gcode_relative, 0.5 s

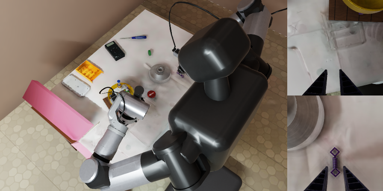R 289 -358 35, 34 -4 -94, -11 -99 0, 26. L 300 121 138, 26 -7 -96, -26 -97 0, 22. Camera -42 415 1153, 32 -39 -86, -78 -62 -1

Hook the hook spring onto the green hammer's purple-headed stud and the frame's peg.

T1 G91 G1 X3.5 Y-0.5 Z-18.4 A0.5 B-0.9 C0.5 S26.5
T2 G91 G1 X0.7 Y0.7 Z0.0 A0.1 B-0.1 C0.1 S22.5
